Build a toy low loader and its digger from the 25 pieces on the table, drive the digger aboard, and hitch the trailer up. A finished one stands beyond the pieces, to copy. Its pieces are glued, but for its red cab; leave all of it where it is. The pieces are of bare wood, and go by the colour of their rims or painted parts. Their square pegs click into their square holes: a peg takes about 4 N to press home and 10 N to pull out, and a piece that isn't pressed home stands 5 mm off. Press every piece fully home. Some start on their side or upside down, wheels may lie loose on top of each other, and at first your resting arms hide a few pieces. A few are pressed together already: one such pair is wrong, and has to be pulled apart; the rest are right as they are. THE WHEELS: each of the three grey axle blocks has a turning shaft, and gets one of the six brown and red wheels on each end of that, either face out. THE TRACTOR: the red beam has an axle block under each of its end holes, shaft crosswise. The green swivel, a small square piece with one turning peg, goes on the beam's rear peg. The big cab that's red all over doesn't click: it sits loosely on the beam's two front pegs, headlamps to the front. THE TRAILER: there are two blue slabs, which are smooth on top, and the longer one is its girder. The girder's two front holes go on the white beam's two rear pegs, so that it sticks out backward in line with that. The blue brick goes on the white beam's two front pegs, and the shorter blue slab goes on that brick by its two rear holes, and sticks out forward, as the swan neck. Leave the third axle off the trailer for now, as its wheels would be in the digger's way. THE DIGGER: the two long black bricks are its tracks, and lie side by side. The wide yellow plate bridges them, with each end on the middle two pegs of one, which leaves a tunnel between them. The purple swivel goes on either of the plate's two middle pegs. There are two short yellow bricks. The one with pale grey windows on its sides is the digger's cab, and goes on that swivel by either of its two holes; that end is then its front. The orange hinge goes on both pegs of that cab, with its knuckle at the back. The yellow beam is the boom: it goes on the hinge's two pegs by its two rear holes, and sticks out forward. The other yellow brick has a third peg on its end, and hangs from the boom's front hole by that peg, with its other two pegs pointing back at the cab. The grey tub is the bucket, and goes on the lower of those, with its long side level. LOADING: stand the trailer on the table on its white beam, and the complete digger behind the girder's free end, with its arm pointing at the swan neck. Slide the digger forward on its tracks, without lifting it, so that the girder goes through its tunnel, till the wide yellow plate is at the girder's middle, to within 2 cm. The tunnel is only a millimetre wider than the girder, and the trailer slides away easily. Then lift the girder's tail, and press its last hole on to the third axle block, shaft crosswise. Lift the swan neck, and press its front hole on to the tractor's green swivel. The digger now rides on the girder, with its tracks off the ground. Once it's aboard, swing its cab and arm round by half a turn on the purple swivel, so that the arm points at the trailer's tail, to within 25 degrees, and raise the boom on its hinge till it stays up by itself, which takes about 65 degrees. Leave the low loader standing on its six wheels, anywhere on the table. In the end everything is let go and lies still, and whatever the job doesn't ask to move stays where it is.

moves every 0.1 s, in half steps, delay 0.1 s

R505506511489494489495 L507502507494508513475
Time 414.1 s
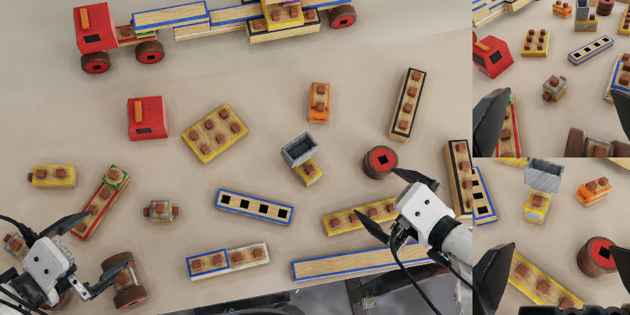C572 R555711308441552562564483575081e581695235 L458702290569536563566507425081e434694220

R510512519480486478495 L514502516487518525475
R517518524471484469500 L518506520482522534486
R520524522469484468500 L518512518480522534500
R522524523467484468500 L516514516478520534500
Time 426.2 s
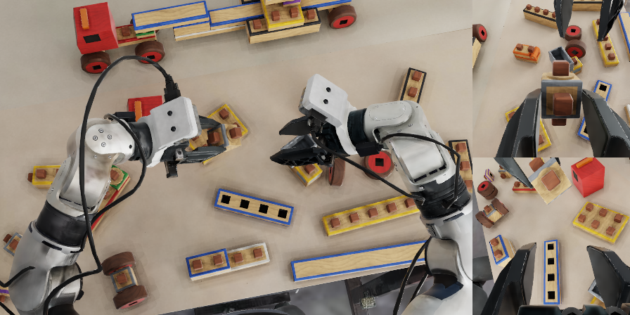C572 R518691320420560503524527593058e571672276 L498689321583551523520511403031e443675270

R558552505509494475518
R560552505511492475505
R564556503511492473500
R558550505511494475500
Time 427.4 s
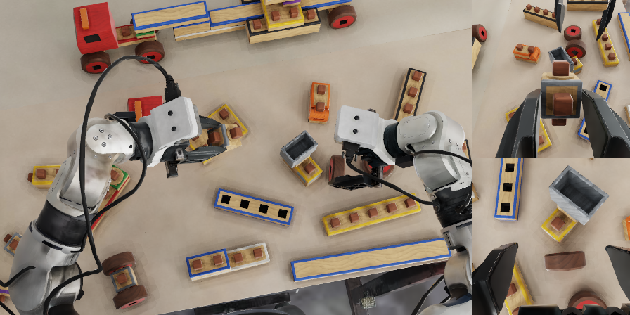C572 R540711321444583505517505598075e575674272 L498689321583551523520511403031e443675270

R528520501503500490500
R526518499501500490500
R524518499501500490500
R524518499501500490500
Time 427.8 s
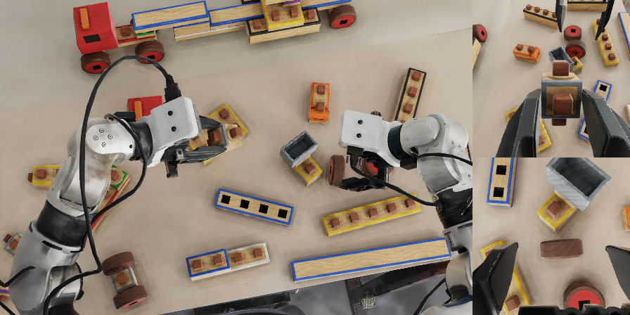C572 R543714321448585506516503599075e575674271 L498689321583551523520511403031e443675270

R524520499501500492500
R520516498501500494500
R516510500
R512508499
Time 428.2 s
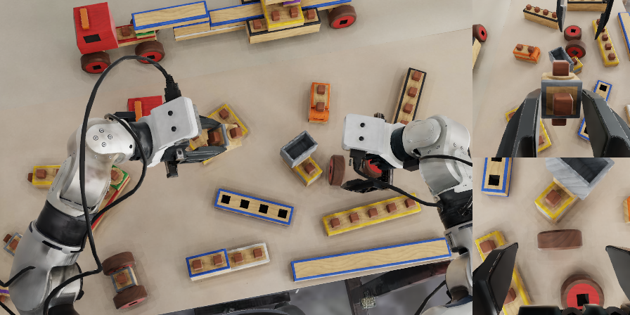C572 R545715321450586506515502599075e576674271 L498689321583551523520511403031e443675270

R512508499
R508506499
R508506497
R508506497
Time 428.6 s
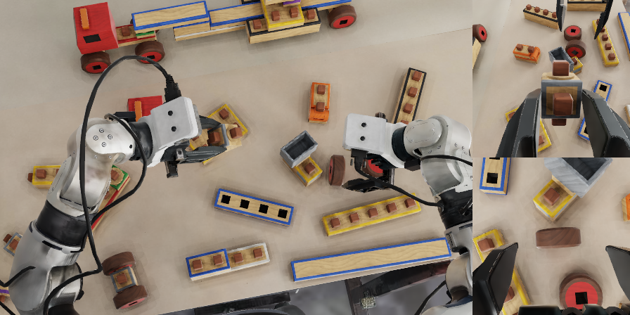C572 R545715321450586506515501599075e576674271 L498689321583551523520511403031e443675270

R508506497
R508508497
R508506497
R508506497
R510508497
R510508499
R510506499
R508518499498500496500
R504526498498498496500
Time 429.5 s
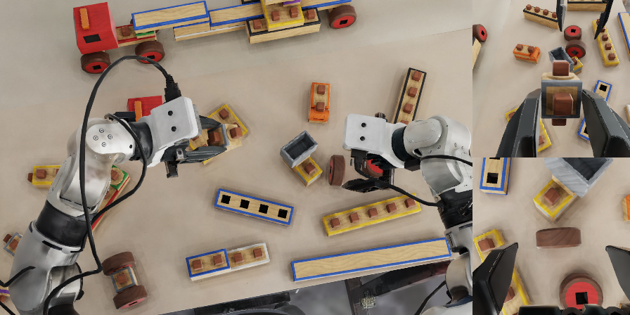C572 R545716321450586506515502599075e575675271 L498689321583551523520511403031e443675270

R506530499498496496500
R508524499
R508522499
R506522497498498498500
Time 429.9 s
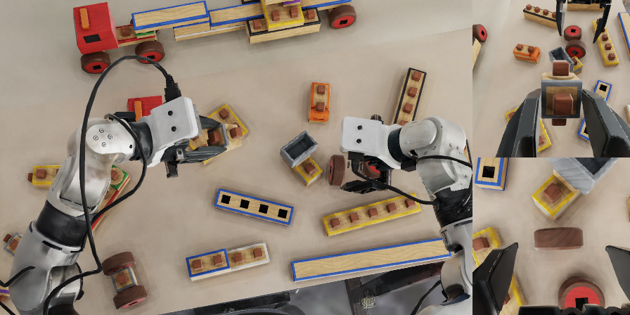C572 R545719321450587505513501599075e574676272 L498689321583551523520511403031e443675270

R504526496
R506526499500496498500
R506524499
R508516499
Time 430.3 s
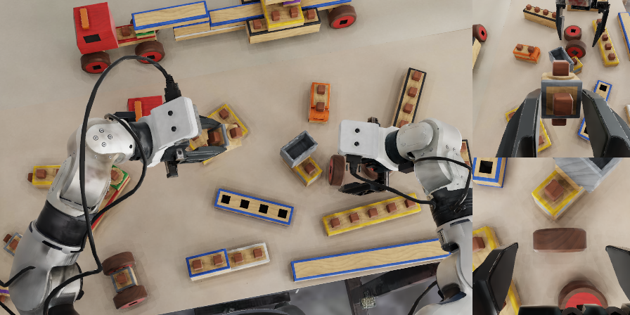C572 R544721322450586504510501599075e574677272 L498689321583551523520511403031e443675270

R508512497
R506510497
R506510497
R506510497
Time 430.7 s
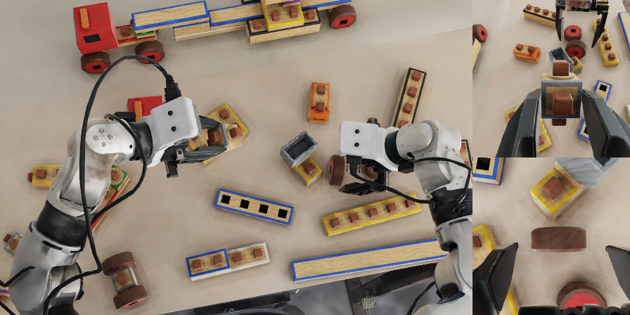C572 R545722322450586504510501599075e573678272 L498689321583551523520511403031e443675270

R506510497
R507508495
R506508497
R504506496
R504504498
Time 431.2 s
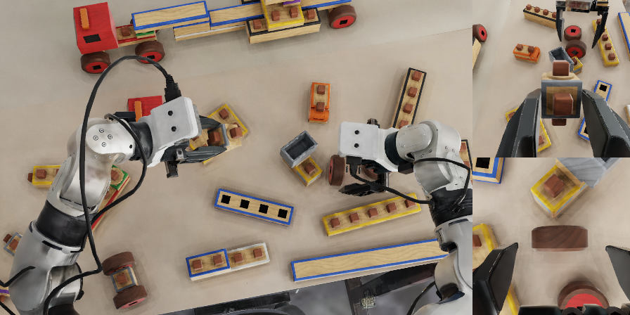C572 R545723321451587504510501599075e573678272 L498689321583551523520511403031e443675270

R504504498
R504504498
R504504498
R504504498
R504504498
R504504498
R504504498
R502502498
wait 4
R498500500
R494498501
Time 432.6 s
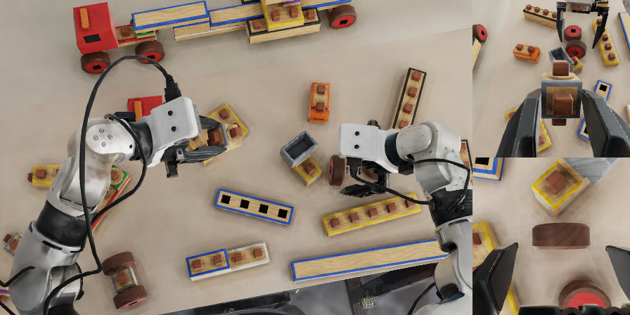C572 R545723321451587504510501599075e573678272 L498689321583551523520511403031e443675270

R492504501
R492508501
R492510501
R494514499
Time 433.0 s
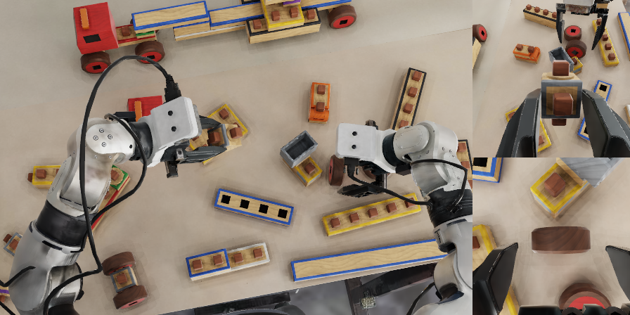C572 R544724321451587504511501599075e573678272 L498689321583551523520511403031e443675270

R494514499
R496512502
R498506502498500500460
R500504500498500500460
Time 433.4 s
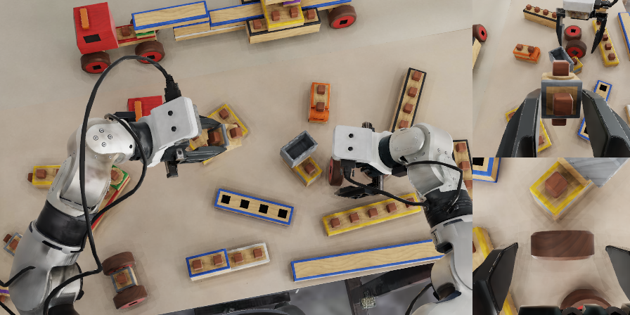C572 R544726321451587504511502599062e573679273 L498689321583551523520511403031e443675270

R498502500500498500460
R498498502500498500460
R498498502500498500460
R498498502500500500460
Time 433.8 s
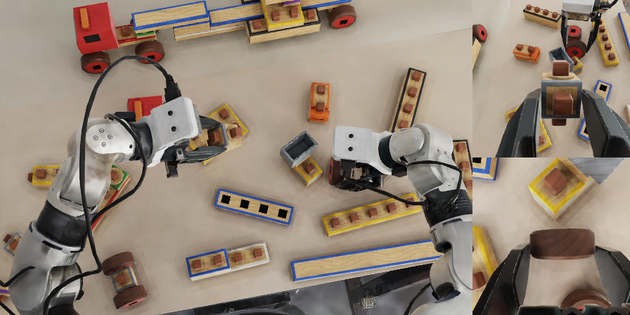C572 R544726321451587503511502599051e572679273 L498689321583551523520511403031e443675270

R496490502
R496482502
R498456502
R498434502
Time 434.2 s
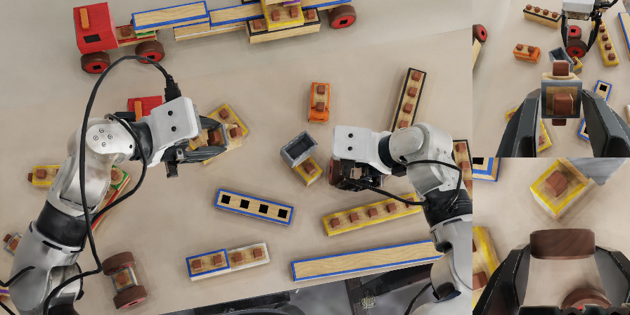C572 R544724321452588503511502599051e573678273 L498689321583551523520511403031e443675270

R494448501
R494474501
R494490501
R496490504
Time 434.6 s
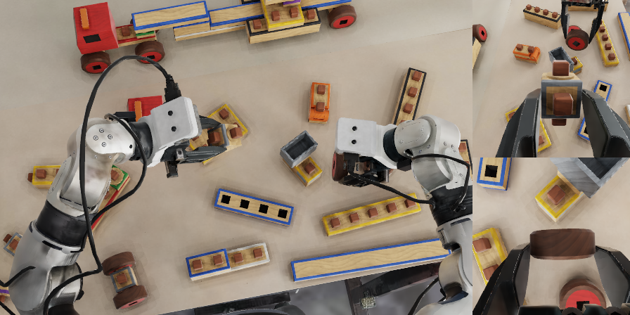C572 R544719321452588503510502599051e574676272 L498689321583551523520511403031e443675270

R496490504
R496490504
R496490504
R497490506
R497490506
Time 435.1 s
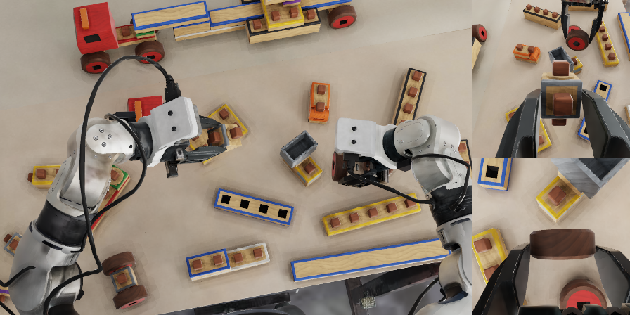C572 R544718321452588503510502599051e574676272 L498689321583551523520511403031e443675270

R498492504
R498496502
R498496502
R498496502
R500496502
R500496502
R500496502
R500496502
R500496502
R500496502
R500496502
R484480482501506508490 L496502500495496491490
R470464460502512516490 L494504501492494483490
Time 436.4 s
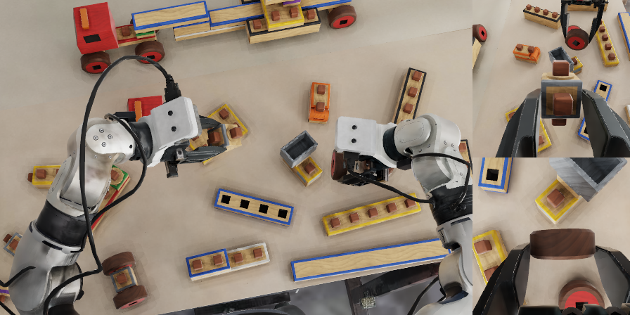C572 R543717321451587504511502599051e575675271 L498689321583551523521510403031e443676270

R456454445503514525490 L492504503489492475490
R458466461502508518490 L491500505494494481490
R454464465503510523490 L494500503492494479490
R450464462503516527490 L491502505489492475490
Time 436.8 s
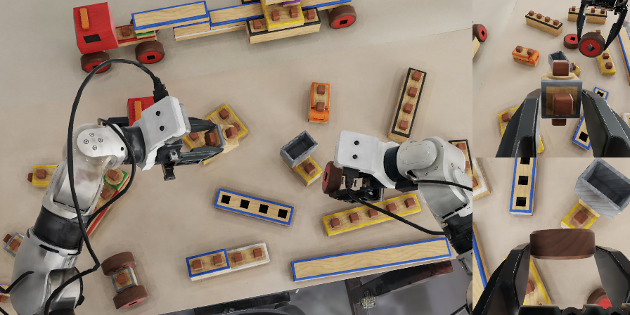C572 R538711313442581509519502598051e581672264 L496690321587542524525502403031e442679269

R454466459501516524490 L491502505489492475490
R442464465503518528490 L489500505487492470490
R437468469504522533490 L487502505486490466490
R431472472504526539490 L485504506482488462490
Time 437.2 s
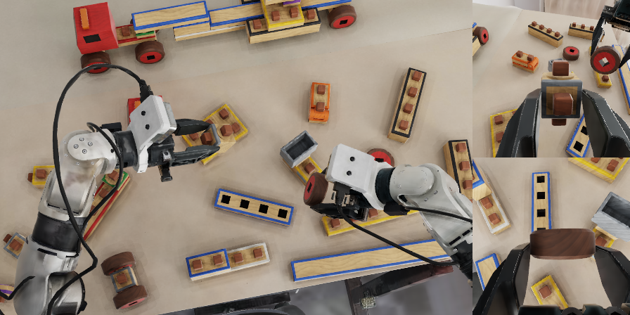C572 R530706306432571518531506595051e584671258 L495692322592529526530489405031e442683267

R428472480506526539490 L485502506482488462490
R425474487507526541490 L485502506482488460490
R427482490505526541490 L485504506482488460490
R428488496506526539490 L485502506482488460490
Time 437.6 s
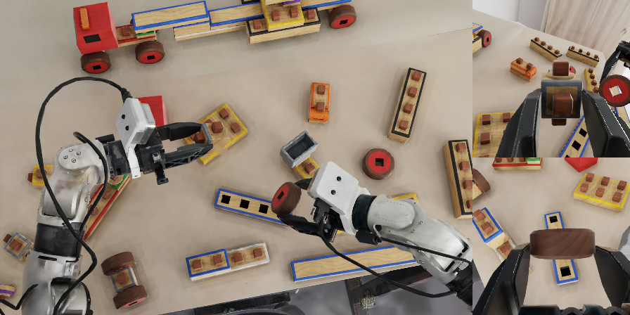C572 R517703303422553532544511589051e584676255 L492694324594511531533470410031e443689265

R432492500504528537490 L483502506482488462490
R433500506502528536490 L483504506482488462490
R434506511502528536490e452596501 L483504506482488460490
R435512527504526535490e437596503 L483504506484488460490
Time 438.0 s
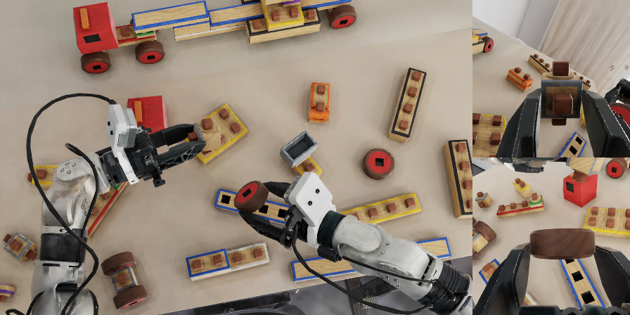C572 R505702304418533547555522581051e579690256 L490695325592494539531453417031e445693262

R440516535503524528490 L483504504484490464490
R460518532502518518490 L488502503489492475490
R473518529503512512490 L492502501492496481490
R479514530503510508490 L496502500494498485490
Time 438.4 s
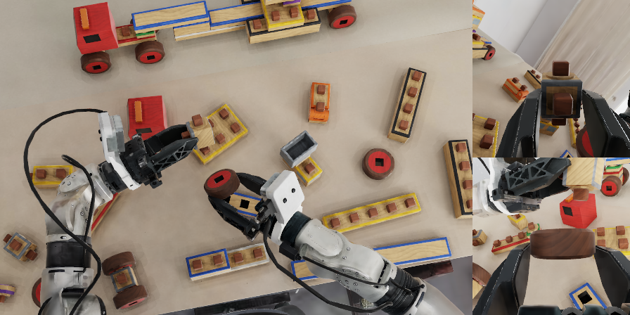C572 R497704310421521557561529574051e569702257 L487695326587481545527442423031e446697261

R477512528503506508490 L496504498493498487490
R479510522501504508490 L498502496495498487490
R482508516501502506490 L498502496495498489490
R483504510501502506490 L500502498497500492490
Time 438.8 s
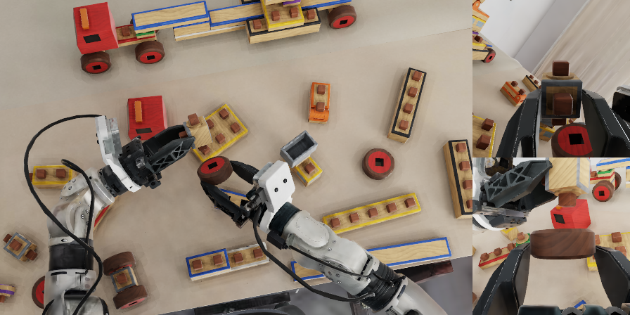C572 R494706316423517561563531571051e565704259 L487696327585477548525438426031e447698260

R483502508501500506490 L500502498497500494490
R483502506501500506490 L500502496497500494490
R483502506501500506490 L500498496499502494490
R483502506501500506490 L502500496497502494490
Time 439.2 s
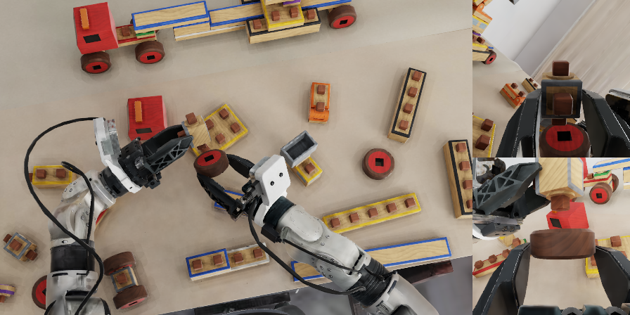C572 R493707318423515562564533570051e562705260 L486696327583475549524436427031e447698260

R486498500 L505502494
R489498495 L505500494
R489496491 L505500494
R489496491 L505500494
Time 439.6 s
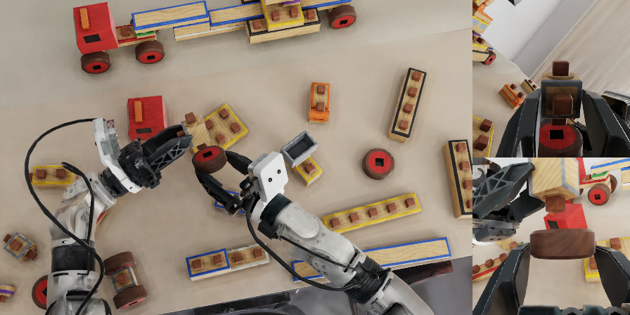C572 R492708320424515563564534569051e561706260 L486696327583474550523435428031e448699260

R489496491 L505500494
R489496491 L505500494
R491496493 L505500494
R494498495 L505500494
R496498496 L505500494
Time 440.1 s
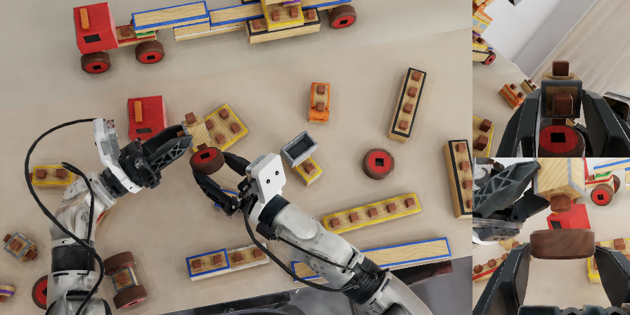C572 R491708319423514563563534570051e561706260 L486696327583474550523435428031e448699260

R496498496 L505500494
R498498498 L505500494
R498498498 L502502496
R498498498
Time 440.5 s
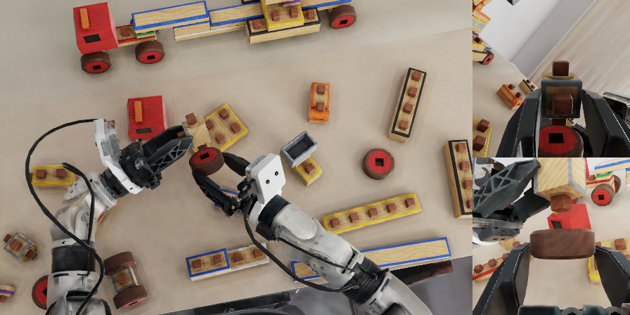C572 R491708319423514562563534570051e561706260 L486696327583474549522435428031e448699260

hold
hold
hold
hold
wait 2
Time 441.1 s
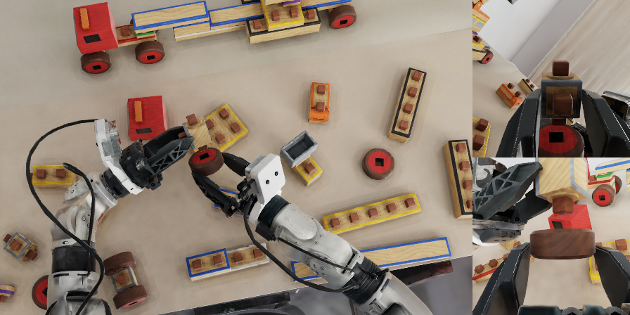C572 R491707319423513562563534570051e561706260 L486696326583474549522435428031e448699260

hold
R502492502502502500490
R503484506
R503486508
R503490508
R503496506
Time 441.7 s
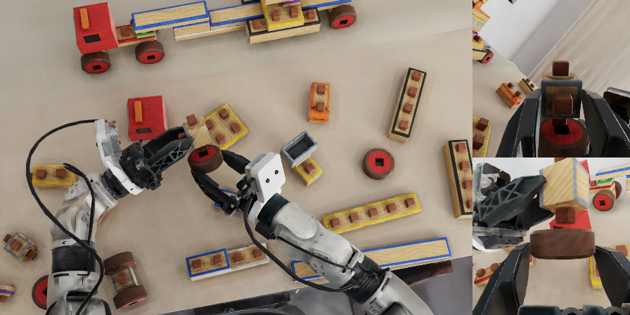C572 R491705319423512563563533571051e561706260 L486696326583474549522435428031e448699260

R504498504
R504500504
R504500502
R504500504
R502500504
R504500504
R504500504
R504500502
R504500502
R504500502
R504502504
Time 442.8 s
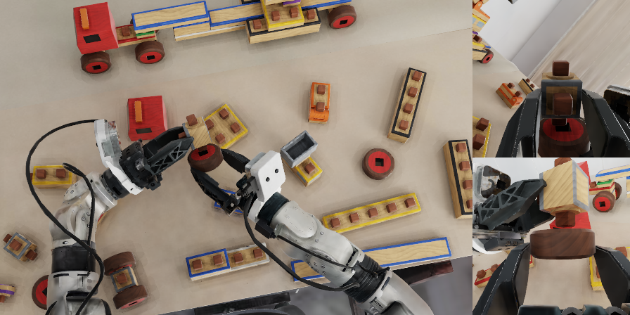C572 R491705319423512563563533571051e561706261 L486696326583474549522435428031e447699260

R504502504
R502502504
R502502504
R501502506
R503504508
R503504506
R502502504
hold
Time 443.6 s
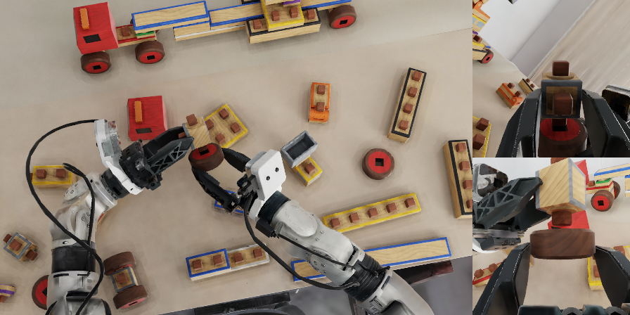C572 R491705320423513563563533570051e561705261 L486696326583474549522435428031e447699260

hold
hold
hold
hold
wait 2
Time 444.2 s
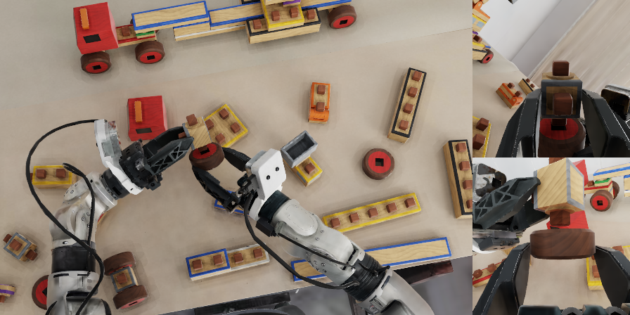C572 R491705320423512563563533570051e560705261 L486696326583474549522435428031e447699260

R498498500
hold
R498498500
hold
R498496502
R498496502
R498496502
R498498502
R498496502
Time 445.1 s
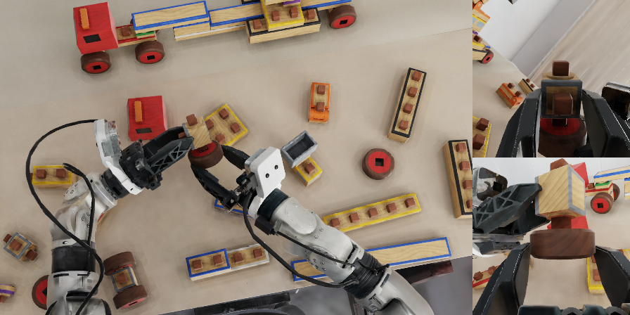C572 R491704321423513563563533570051e560705262 L486696326583474549522435428031e447699260

R498494504
R498496502
hold
hold
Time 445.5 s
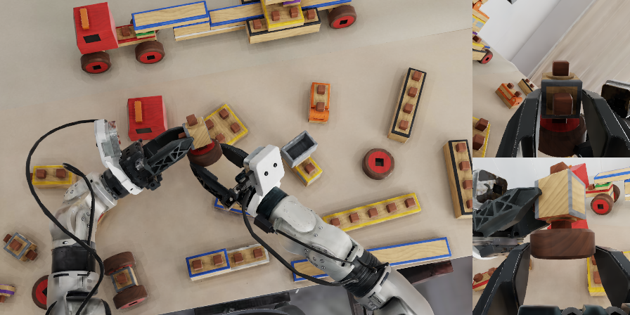C572 R491704321423513563563533570051e560705262 L486696326583474549522435427031e447699260

hold
R500498502
R500496504498500500490
R499494506 L502502500
R500490504500502502490 L502504498
R500488504 L502506498498500502490
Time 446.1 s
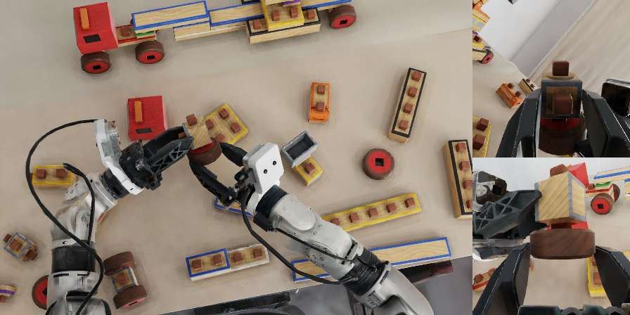C572 R490704322423514563563533570051e560705263 L486696327583474549522435428031e447699260

R499484506504502504490 L504508496
R499480506506500505490 L504510496498502502490
R499476506506500505490 L505512494496504502490
R499474506507500505490 L507514495496504504490
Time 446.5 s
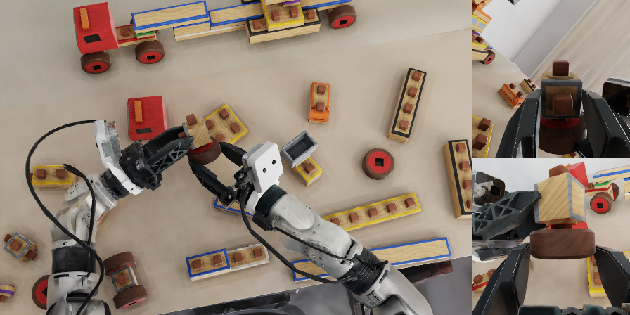C572 R490703322424514563563533570051e559705263 L486696327583474549523435427031e447699260

R501472508507502507490 L507516495494504503490
R501468508507502507490 L507518495494504503490
R499466510509502507490 L507518493494504503490
R499468508507502507490 L507518495494504503490
